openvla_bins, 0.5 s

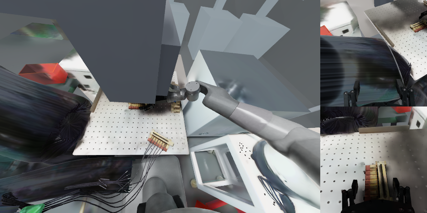R -94 -24 485, -95 17 25, -1 -85 52, 69. L -519 62 159, 25 -32 91, 91 40 -11, 70. Camera 453, 11 -52 -85

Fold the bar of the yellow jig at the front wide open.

139 136 121 131 131 144 253 128 128 128 128 128 128 255
